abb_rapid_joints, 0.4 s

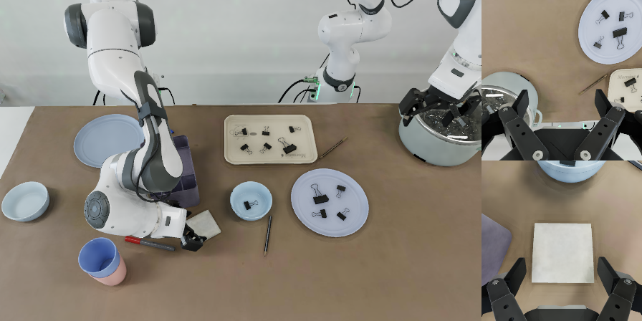R joints 19 45 -10 -76 40 105 -123, 649 -127 20, -27 47 -84, 87 50 0, 87. L joints 5 -3 -8 -99 1 93 5, 529 424 307, -6 3 -100, -7 -100 -3, 88. Camera 1041 -33 886, -58 3 -81, 3 100 2
T_ROB_R: MoveAbsJ [19.3,44.5,-10.0,-76.0,40.1,104.7,-123.4], vmax, fine, tool0;
T_ROB_R: g_MoveTo 87.1;
T_ROB_L: MoveAbsJ [4.9,-2.9,-7.8,-98.8,1.3,92.6,4.6], vmax, fine, tool0;
T_ROB_L: g_MoveTo 87.6;

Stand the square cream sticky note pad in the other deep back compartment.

T_ROB_R: MoveAbsJ [19.2,45.6,-9.8,-76.0,40.4,105.6,-124.1], vmax, fine, tool0;
T_ROB_R: g_MoveTo 87.6;
